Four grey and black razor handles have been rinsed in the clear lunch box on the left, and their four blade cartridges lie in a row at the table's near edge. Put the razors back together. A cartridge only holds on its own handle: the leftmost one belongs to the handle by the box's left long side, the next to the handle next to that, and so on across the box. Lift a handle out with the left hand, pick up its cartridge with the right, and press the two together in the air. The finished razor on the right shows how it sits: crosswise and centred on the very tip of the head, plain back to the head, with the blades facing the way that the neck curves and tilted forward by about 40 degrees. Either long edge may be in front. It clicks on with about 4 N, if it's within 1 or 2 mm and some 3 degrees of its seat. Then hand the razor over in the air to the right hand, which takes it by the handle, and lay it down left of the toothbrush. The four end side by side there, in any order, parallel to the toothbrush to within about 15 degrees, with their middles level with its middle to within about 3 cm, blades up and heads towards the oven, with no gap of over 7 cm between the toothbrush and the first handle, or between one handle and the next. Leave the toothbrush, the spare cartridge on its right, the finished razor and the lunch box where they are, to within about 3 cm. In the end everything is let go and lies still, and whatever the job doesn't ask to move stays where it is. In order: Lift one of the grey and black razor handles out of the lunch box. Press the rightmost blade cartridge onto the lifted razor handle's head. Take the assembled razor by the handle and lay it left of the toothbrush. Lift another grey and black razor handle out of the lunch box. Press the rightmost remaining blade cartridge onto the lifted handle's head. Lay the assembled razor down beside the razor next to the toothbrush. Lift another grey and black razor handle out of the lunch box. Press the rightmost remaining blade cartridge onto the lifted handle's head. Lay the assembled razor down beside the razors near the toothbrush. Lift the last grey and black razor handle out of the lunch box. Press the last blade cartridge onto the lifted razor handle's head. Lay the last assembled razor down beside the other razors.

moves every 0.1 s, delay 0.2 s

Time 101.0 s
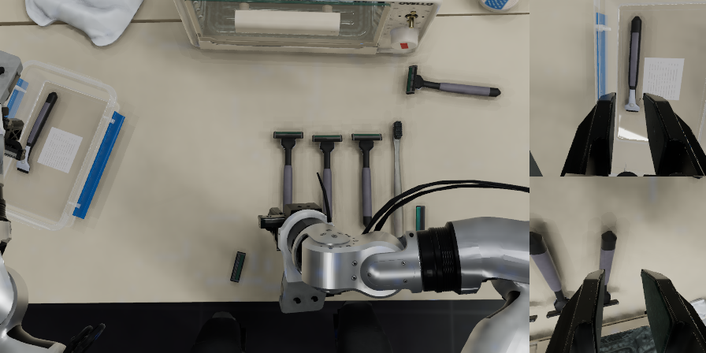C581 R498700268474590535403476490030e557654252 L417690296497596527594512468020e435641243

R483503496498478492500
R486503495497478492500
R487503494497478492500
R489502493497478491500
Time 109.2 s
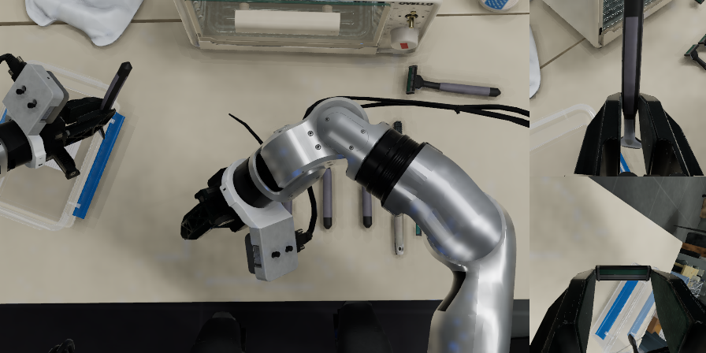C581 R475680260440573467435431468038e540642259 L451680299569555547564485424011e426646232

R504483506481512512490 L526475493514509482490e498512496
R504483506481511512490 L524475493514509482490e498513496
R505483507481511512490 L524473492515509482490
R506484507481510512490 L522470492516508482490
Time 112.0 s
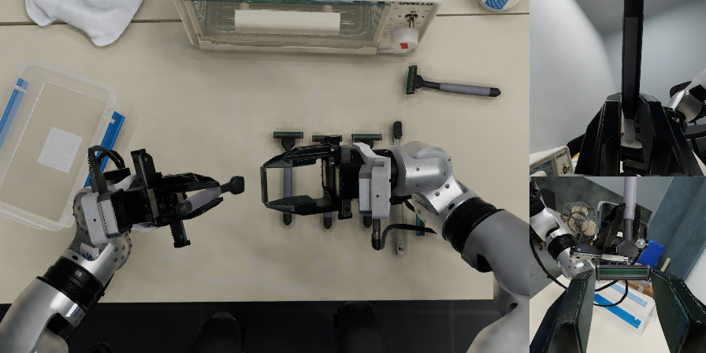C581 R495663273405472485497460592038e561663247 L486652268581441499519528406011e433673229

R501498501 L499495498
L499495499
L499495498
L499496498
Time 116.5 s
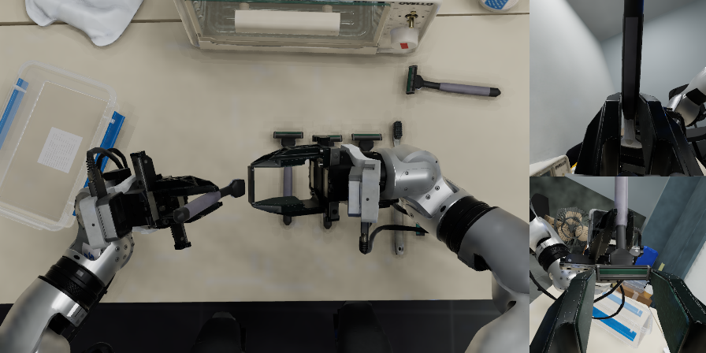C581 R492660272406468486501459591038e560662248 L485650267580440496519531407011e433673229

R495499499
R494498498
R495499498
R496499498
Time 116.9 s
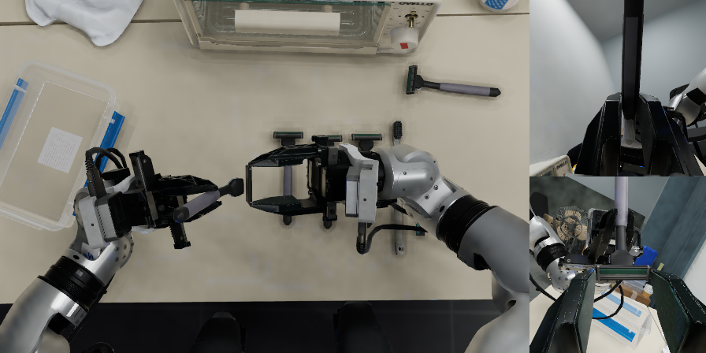C581 R491660272406469487501459591038e560662248 L485650267580440497520531407011e433673229

R497499498
R497499498
R497499498
R497498498
R498498499
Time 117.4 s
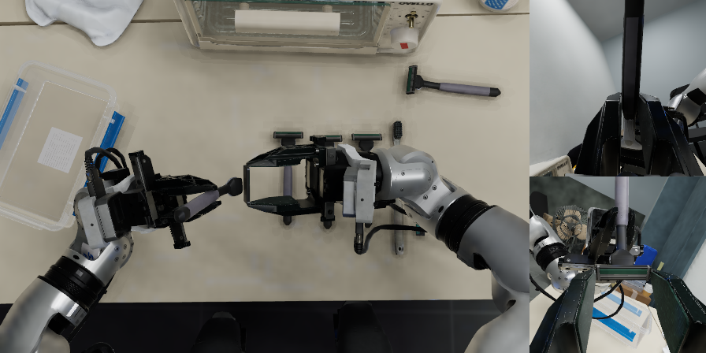C581 R491660272406469487501459591038e560662248 L485650267580440497520531407011e433673229

R499498499
R499498499
hold
hold
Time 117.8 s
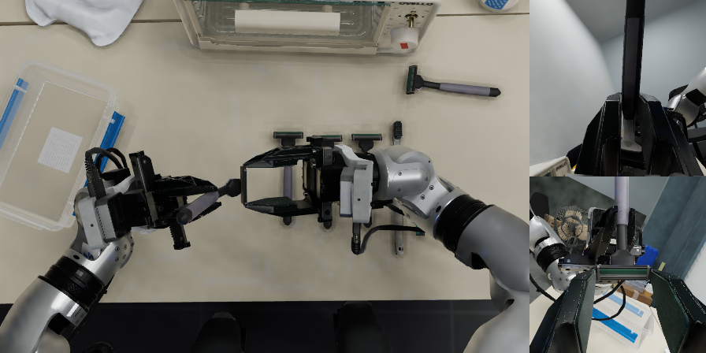C581 R490660272406469486500459591038e559662248 L485650267580440496519531407011e433673229

hold
R501499500500500501514
R501500500500500501511
R501500500500500501508
R501502502
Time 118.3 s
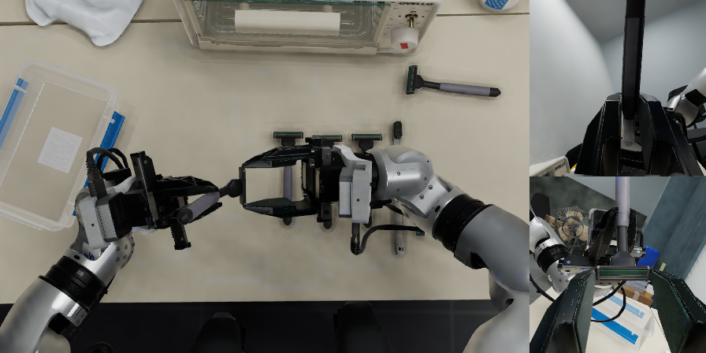C581 R490659272406468485500459591043e559662249 L486650267580440496519531407011e433673229

R501502503
R501503502
R511506501498502498500 L497497498499499497490
R520508499498502498500 L494496496498499494490
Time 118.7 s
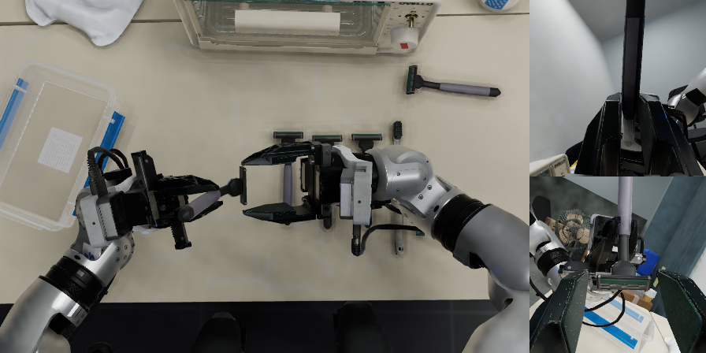C581 R490659271407467485500458591048e559662249 L486651267580440497519530406011e433673229

R513499499501502495500 L495497501501494496490
R500487499505502492500 L497498508505488500490
R491484499507503488500 L499502512508484504490
R488487498507503487500 L500504512509483506490
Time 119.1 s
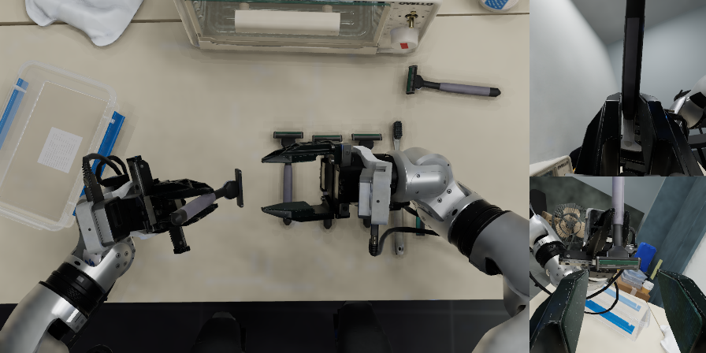C581 R495660272405470488502459591048e562661247 L484650267578437499522528407011e433674228

R487490497507504488480 L498504512509482507490
R487491498507504489480 L498504512509483507490
R491496498505503492489 L498503508506488505490
R493497498505502493500 L498503507505489504490
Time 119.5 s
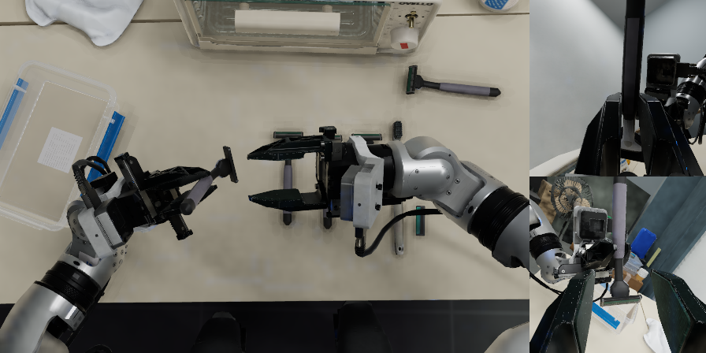C581 R491652273401486491500449586034e566650247 L484652272581443512540539417011e432674228

R494496499505502493500 L498502507504490504490
R494494499505502493500 L498503508504489504490
R495497499503502495500 L498502505503493503490
R496498499503502496500 L498501505503493502490
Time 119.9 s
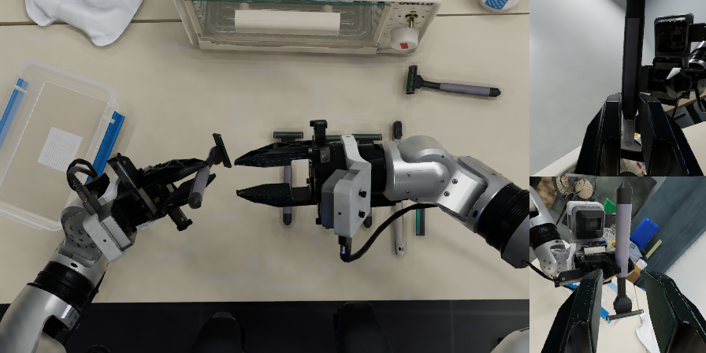C581 R489650272400494493498444583028e566645247 L483653274582446519547546425011e432673228

R495496499504502496500 L497501506503491502490
R495495499505502495500 L496501507504490503490
R495495499505502495500 L497501506503491503490
R497498499503501497500 L498500504502494502490
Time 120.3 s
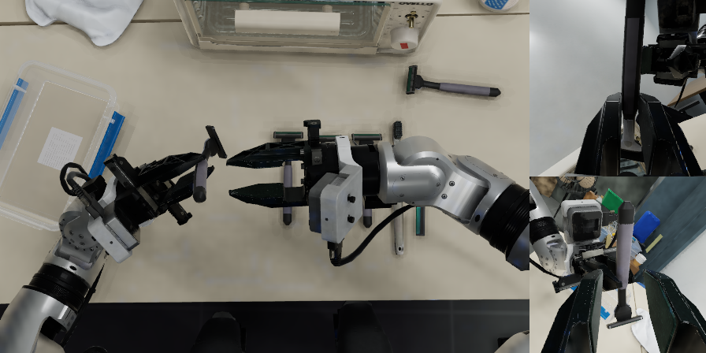C581 R486649272400500495496440580028e567642247 L483654276582449526553551433011e432673227

L499500502501497501490
hold
hold
hold
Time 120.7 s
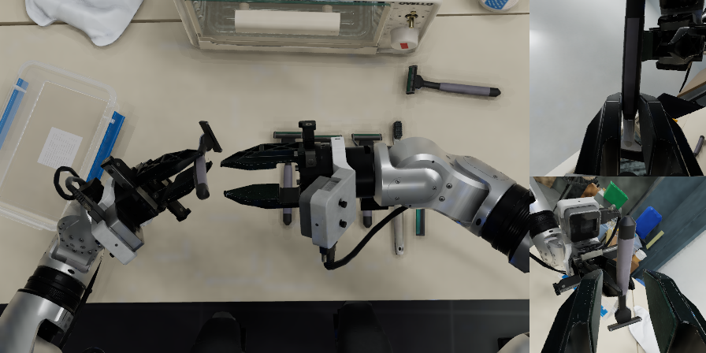C581 R485648272400504496495438578028e567640247 L482655277582451530556555437011e431674226

hold
hold
hold
hold
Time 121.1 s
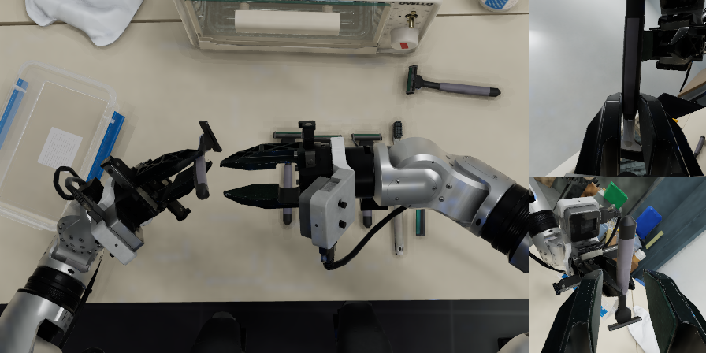C581 R485648272400504496495438578028e566640247 L482654277582451530556555438011e431673226

R495498500501499501500
R491497500501498501500
R491497501
R493498503
R493499502
R491499502
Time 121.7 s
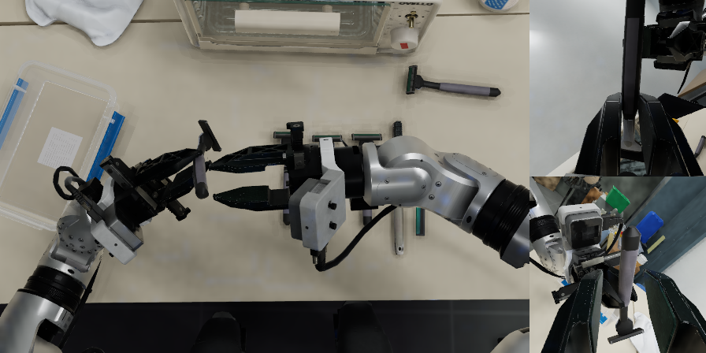C581 R483647271400503494493437577028e565640248 L482654277581451530556554438011e431673226

R493500502
R494500501
R494500502
R495499501
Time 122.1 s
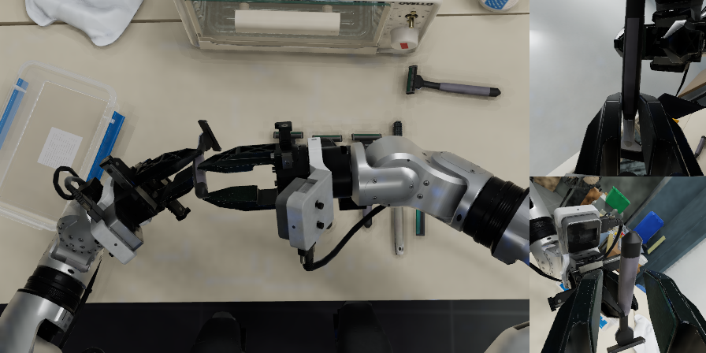C581 R480647271400503494494437578028e563640249 L482654277581451530556554438011e431673226

R497499501
R499499502500500500472
R499499501500500500472
R499499500500499500486
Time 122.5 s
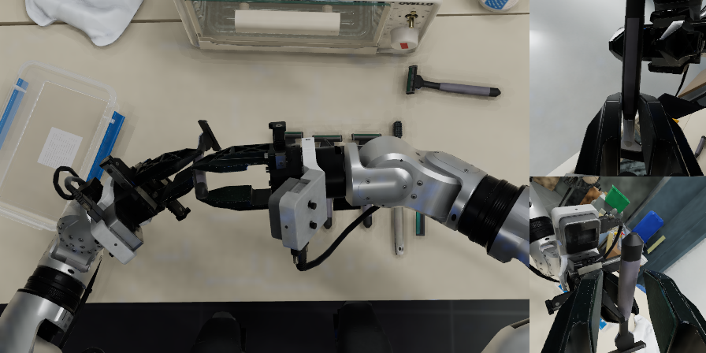C581 R479647271400503494494437578022e562640250 L482654277581451530556554438011e431673226

R499500500500499500488
R500500500500499500488
R500500500500500500488
hold
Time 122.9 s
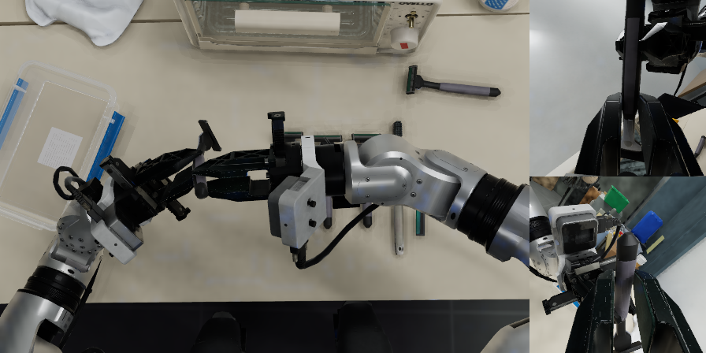C581 R479647271400503494494437577012e562640250 L482654277581451530556554438011e431674226

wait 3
L500500500500500500516
L500500500500500500516
L500500500500500500513
hold
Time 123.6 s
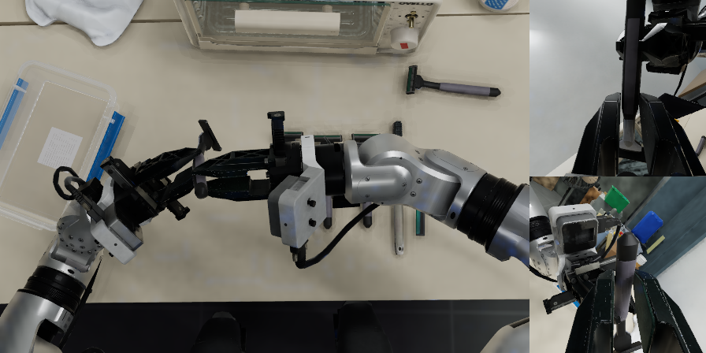C581 R479647271400503494494437577012e562640250 L482654277581450531556554438018e431674226

hold
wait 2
R504496497500498500490 L493501495499498501500
R507492495500497500490 L485501490499496502500
R507502494504495494490 L484505492498496505500
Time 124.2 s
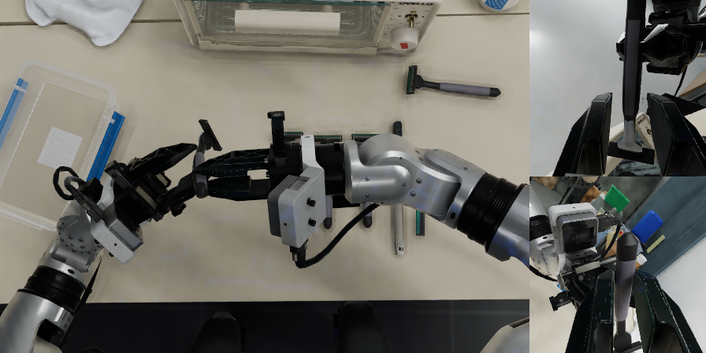C581 R479647271400503494494437577012e562640250 L482654277581450531556554438025e431674226

R504515494508494488490 L488507497498497506500
R502525496511494484490 L491510502497497507500
R502530499512495482490 L491512505496497507500
R501531499512495481490 L490513506496496508493
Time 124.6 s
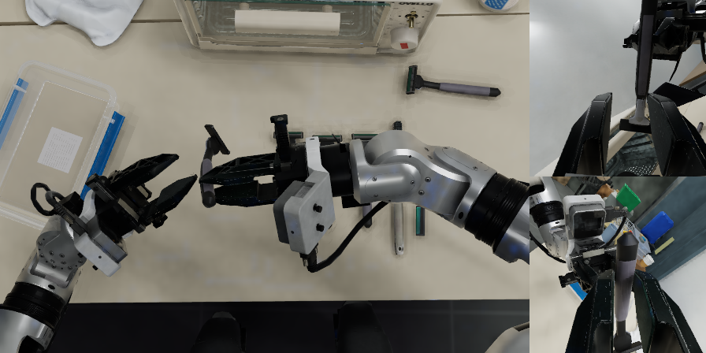C581 R480649269401511489484434573012e563638249 L477656275582456536556556439025e427670222

R500531498512494481490 L490515506495496508493
R501531499512494481490 L490516505495496509500
R502531500512494482490 L489515505495497508500
R503531501512494481490 L488516505494496508500
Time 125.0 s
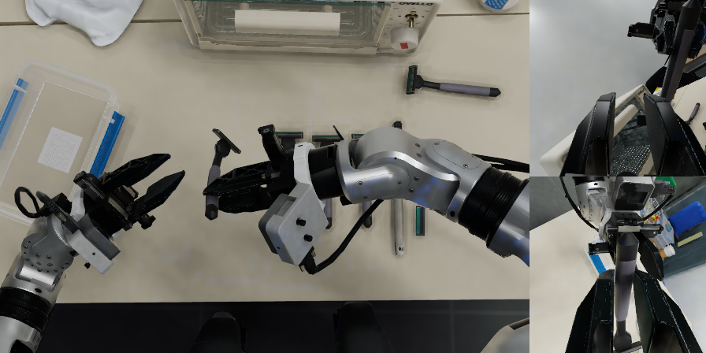C581 R480658267407533485465429561012e561637251 L474660277584465541554558439020e426668220

R503531502512494481490 L488516505494496508500
R504530503512494481490e491501506 L488516505494496508500
R505530504512495482490e491503506 L487516505495496508500
R504528506512495482490 L486516505495495508500
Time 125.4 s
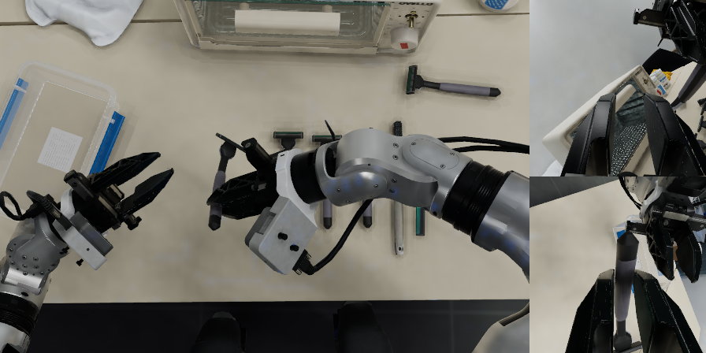C581 R480669266418555483445431546012e557635252 L470664278585475545551560438020e425665219

R505528506512494482490 L485517504494495508500
R506528507513494482490 L485517504494495508500
R508529509513495482490 L484516504494495507500
R508529509513495482490 L483516504494495507500
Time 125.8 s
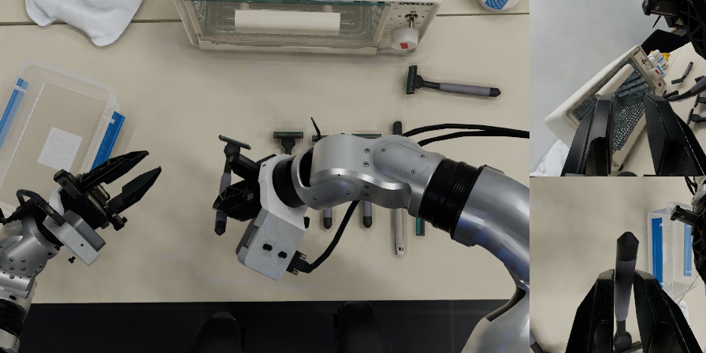C581 R481677266430570485430437533012e554636254 L467667279585483550549561437020e424664218

R509529510514495482490 L482516504494494507500
R510528512514496482490 L481516503494494507500
R510528513514496482490 L481517503494494507500
R511528512514495482490 L480517503493493507500
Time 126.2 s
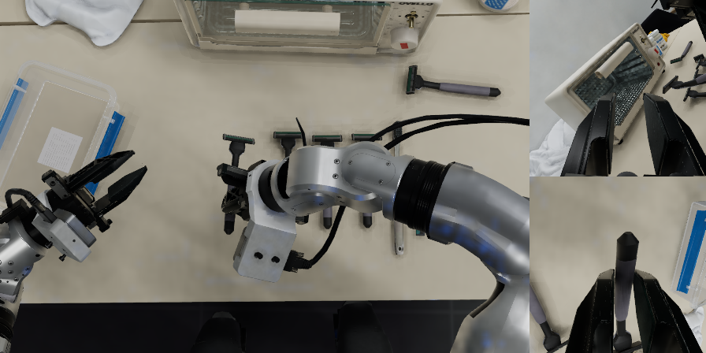C581 R482688268448585494415450517012e548635256 L461672281583493555547561436020e423662217

R512528515515495482490 L480517502493493506500
R510518513511498488490 L485512501495495504500
R507516510506500493490 L491507501497497502500
R505516507503501497490 L495504500
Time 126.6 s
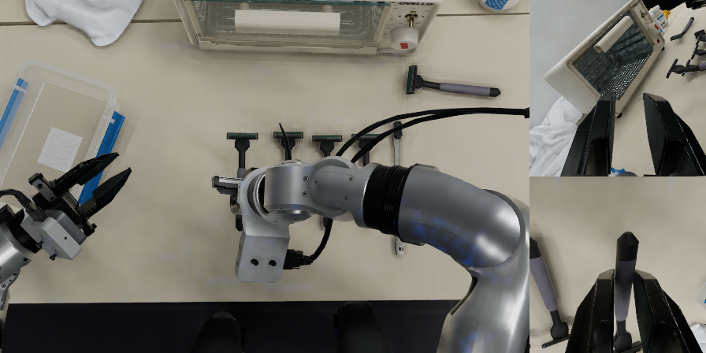C581 R485698270466594504406466504012e543636258 L456677281579502561548559435020e423661216

R503518505e499515502 L496504500
R503516504e501514502 L496504500
R501511504 L497504500
R500507504 L497503500
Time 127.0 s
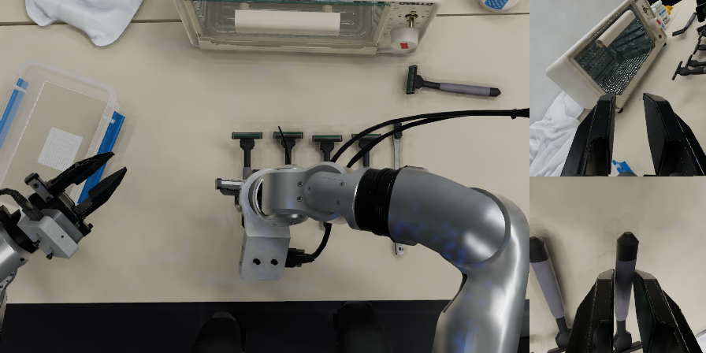C581 R486704271469595506405469503012e541638258 L455677281579503562548559435020e423661216

R501508504 L498502500
R501509503
R502511503
R502509502
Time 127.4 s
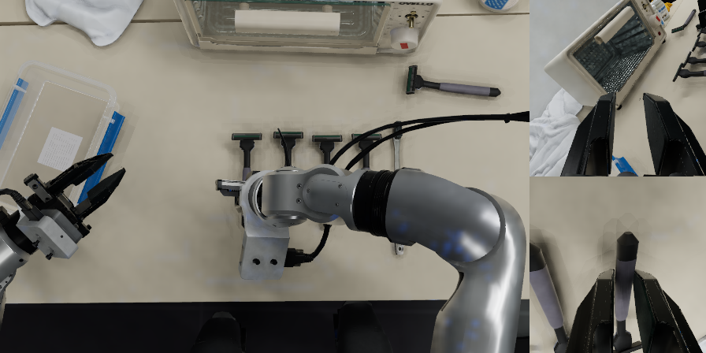C581 R486706271469595507405469502012e541641258 L454678281578505562548559435020e423661216

R502507503
R502505502
R502504502
R502503502
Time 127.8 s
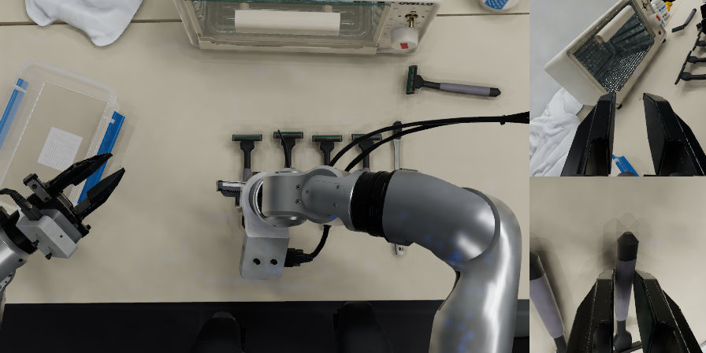C581 R486708272469595507405469502012e541642259 L454678281578505562548559435020e423661216

R502503502
R502503502
R502502501
hold
hold
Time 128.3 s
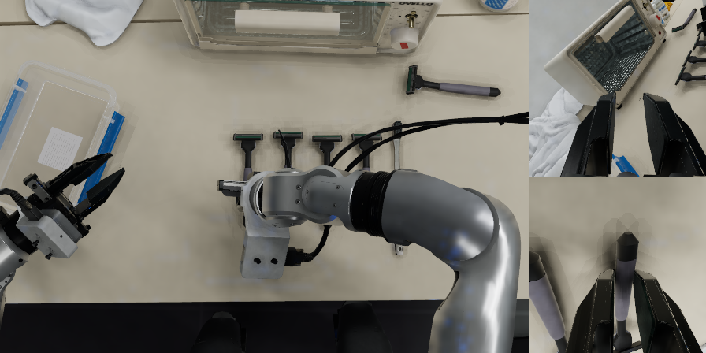C581 R486709272469595507405469502012e541643259 L454678281578505562548559435020e423661216

hold
R500500500500500500514
R500500500500500500514
R500500500500500500511
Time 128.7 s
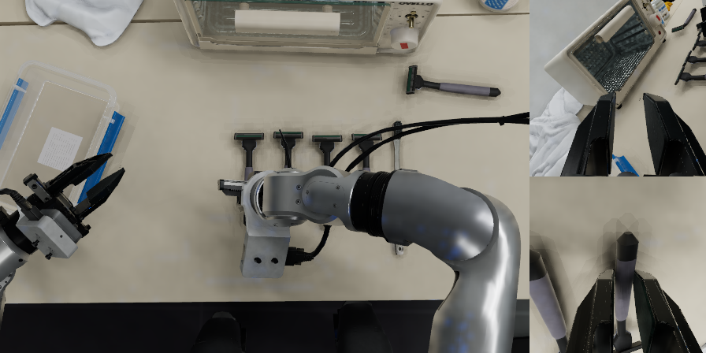C581 R486709272470595508405469503012e541643259 L454678281578505562548559435020e423661216

hold
hold
hold
hold
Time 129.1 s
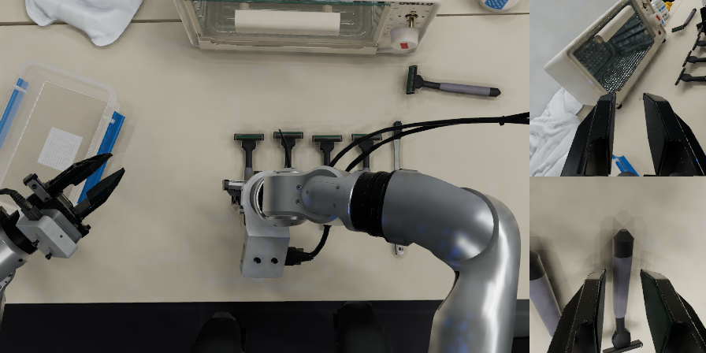C581 R486709272469595508405469503024e541643259 L454678281578505562548559435020e423661216

R503493499
R505485498
R507468497
R506456495
R505450493
R502449491498498501500
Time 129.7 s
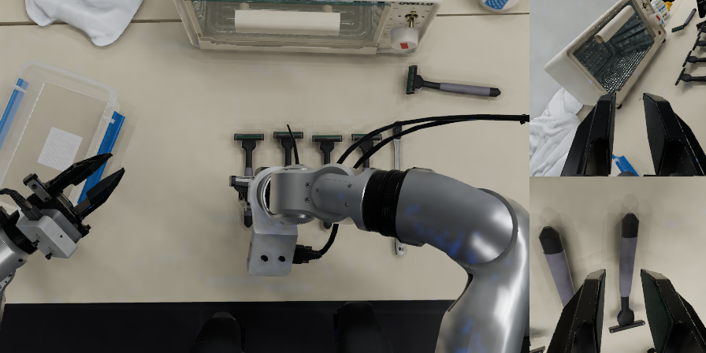C581 R489704273471595510404471503025e543639258 L454678281578505562548559435020e423661216

R499467493498498502500
R498484494498499502500
R498496496
R498497498
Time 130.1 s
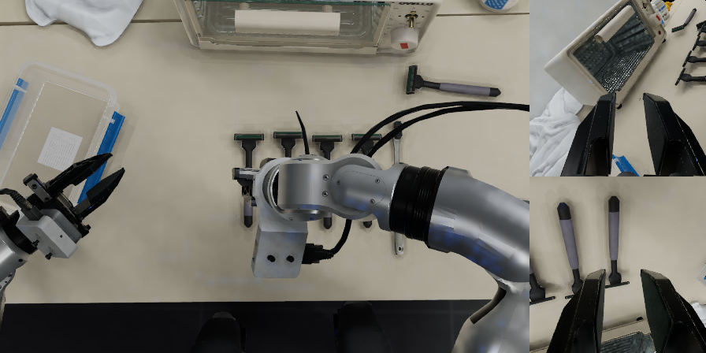C581 R491688272471595510405470502025e548630255 L454678281578505562548559435020e423661216

R498497500
R498497500
R498497500
R499498501
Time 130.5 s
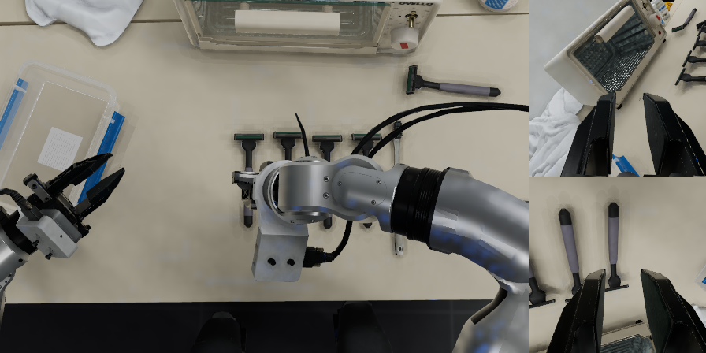C581 R491688271470595508405470502025e548630255 L454678281578505562548559435020e423661216

R499498501
hold
hold
hold
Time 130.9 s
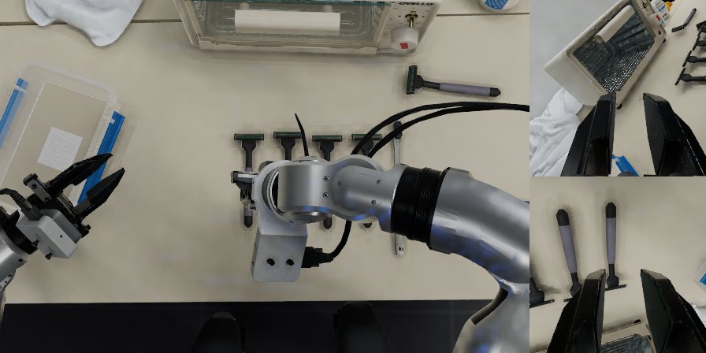C581 R491687271470595508405469502025e548630255 L454678281578505562548559435020e423661216

hold
hold
hold
hold
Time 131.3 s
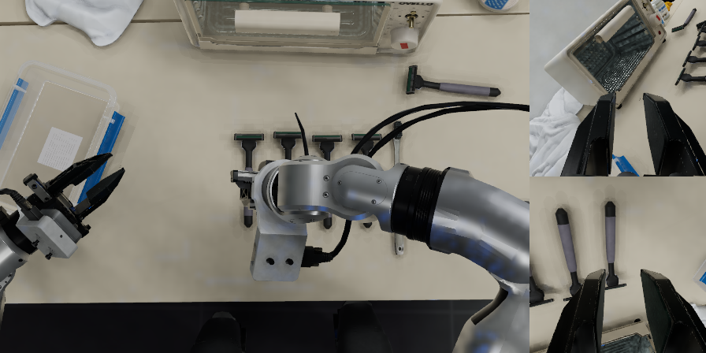C581 R491687271469595508405469503025e548629255 L454678281578505562548559435020e423661216

hold
hold
hold
hold
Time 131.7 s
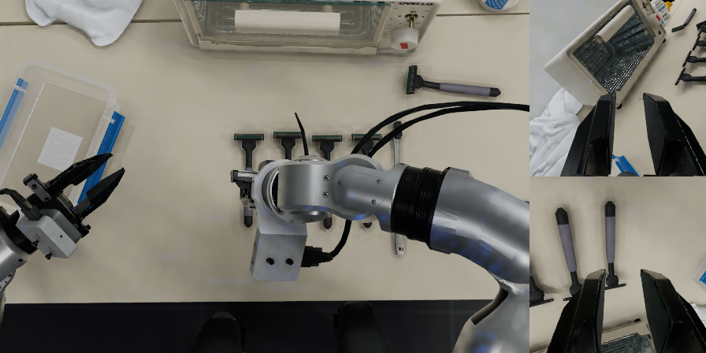C581 R491687271469595508405469503025e548629255 L454678281578505562548559435020e423661216

hold
hold
hold
hold
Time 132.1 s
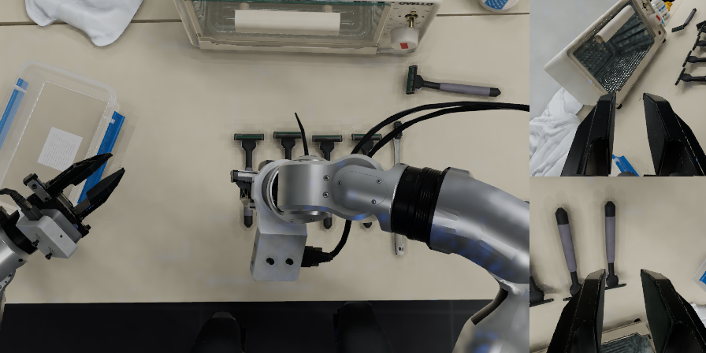C581 R491687271469595508405469503025e548629255 L454678281578505562548559435020e423661216

done
